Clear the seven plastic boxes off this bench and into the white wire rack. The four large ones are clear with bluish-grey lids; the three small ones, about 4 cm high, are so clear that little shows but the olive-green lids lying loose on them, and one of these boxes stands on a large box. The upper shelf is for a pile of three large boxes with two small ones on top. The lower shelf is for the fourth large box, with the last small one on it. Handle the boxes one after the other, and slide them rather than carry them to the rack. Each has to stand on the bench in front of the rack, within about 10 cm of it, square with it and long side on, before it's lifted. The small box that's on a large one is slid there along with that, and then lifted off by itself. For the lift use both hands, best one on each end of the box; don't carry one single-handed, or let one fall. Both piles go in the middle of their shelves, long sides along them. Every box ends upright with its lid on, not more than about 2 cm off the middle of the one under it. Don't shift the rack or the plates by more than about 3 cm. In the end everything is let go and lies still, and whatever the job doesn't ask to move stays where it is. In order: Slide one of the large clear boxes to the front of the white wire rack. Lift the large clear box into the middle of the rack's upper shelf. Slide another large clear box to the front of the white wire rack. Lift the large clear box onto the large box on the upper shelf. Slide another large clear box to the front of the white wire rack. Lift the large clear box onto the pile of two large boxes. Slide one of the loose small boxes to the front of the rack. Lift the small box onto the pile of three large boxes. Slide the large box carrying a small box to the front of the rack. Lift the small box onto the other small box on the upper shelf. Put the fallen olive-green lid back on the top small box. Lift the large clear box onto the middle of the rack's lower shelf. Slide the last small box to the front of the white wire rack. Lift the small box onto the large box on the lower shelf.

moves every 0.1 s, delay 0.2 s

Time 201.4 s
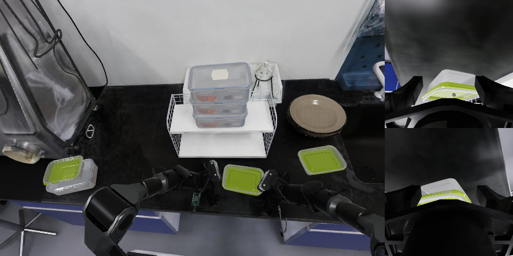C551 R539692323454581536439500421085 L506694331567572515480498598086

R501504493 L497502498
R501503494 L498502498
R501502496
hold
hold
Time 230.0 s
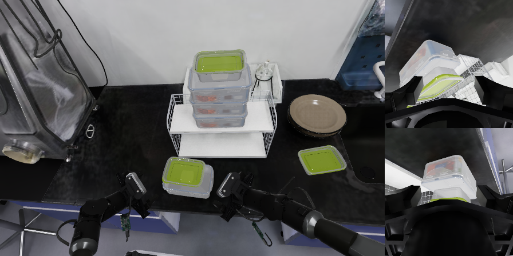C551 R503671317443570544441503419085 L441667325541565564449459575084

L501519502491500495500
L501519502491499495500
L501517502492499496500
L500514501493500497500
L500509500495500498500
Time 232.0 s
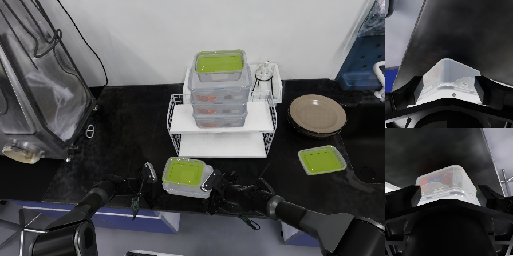C551 R492686324450578538439500421085 L449690331557577527459499591084

R489499502501500501500 L513496495
R491498501 L512496494
R491497501502499501500 L513495491500503498500
R489494501503498502500 L516493486499506496500
R488493500505497502500 L519492481498509494500
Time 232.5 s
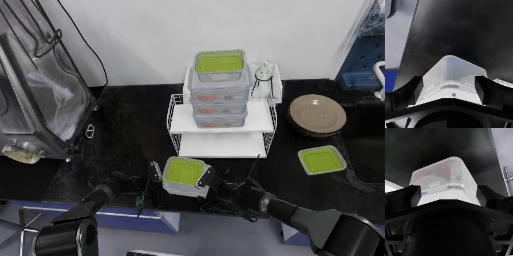C551 R488685327450577540438500422085 L453690332557578527459499591084

R492494500504497501500 L524491479497510493500
R496494501504498500500 L529491479497510493500
R508499501502498499500 L538491480498510492500
R518502501501498498500 L546491481499510492500
R527508496499496498500 L552492482500509492500
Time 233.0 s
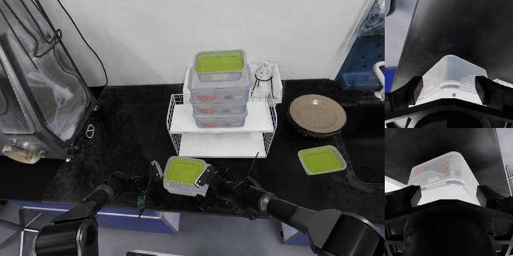C551 R490684329450576541437501422085 L457690332558577527458499591085

R532513491496496498500 L554492483500508492500
R526516484494494500500 L550492483500508492500
R519518477492492502500 L546491484500509493500
R511517473492490505500 L541491484500509494500
R505516471492489507500 L538490485501509494500
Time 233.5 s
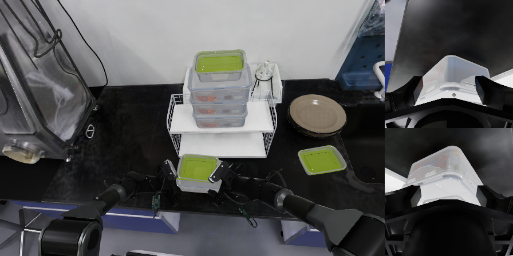C551 R502683331448574543439503421086 L471690332561574528458500591085

R510516474491491508500 L539489490502507494500
R515515477491492509500 L543487493503506494500
R518515479491492509500 L548485495504506493500
R519514480492493510500 L548484495505506493500
R515514480491494509500 L542483496505505493500
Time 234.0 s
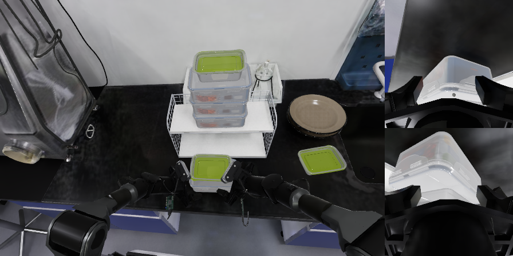C551 R511682331441569542444502417086 L485690332564572528458503591085

R511514479491495509500 L535482496506506494500
R508513480491495508500 L531482496506506495500
R506513479491495508500 L529481496506506495500
R500513478490496508500 L522481496505507495500
R494513477490496507500 L516481496505507495500
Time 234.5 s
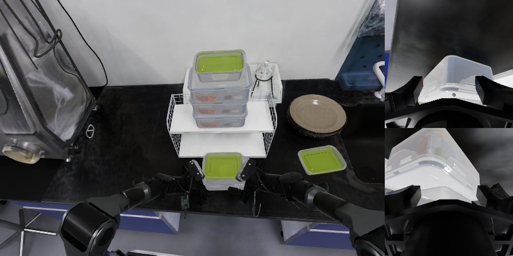C551 R518682333439567542445502416086 L494690332565570530457502590085

R492514478490497507500 L511482496505507496500
R492514478490497507500 L509482496505506497500
R501518483490501504500 L501486502506503499500
R510522489490505501500 L493489509506499502500
R517524490490506500500 L488492510505498502500
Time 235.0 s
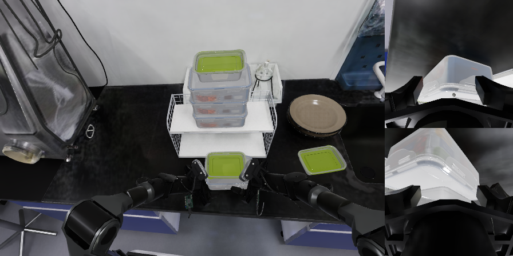C551 R520682333438567542445502416086 L495690333565570531456502590085

R524526492490507498500 L485495510504498501500
R528527491491506497500 L484496507503499500500
R529528490491505497500 L483498505502499500500
R518526486490503499500 L489496501
R508524483490501501500 L495493498502503499500
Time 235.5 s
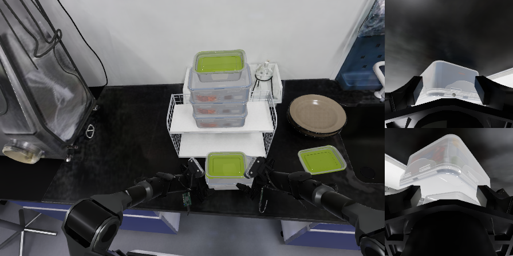C551 R529684336446569548439506421086 L489693337560572535449500586085

R503522482490500502500 L500490497503504499500
R496514485493498504500 L502490496503504499500
R492507487495497505500 L502490496503505499500
R491506487495497505500 L502490496503505499500
R490503489496497506500 L502490496503504499500
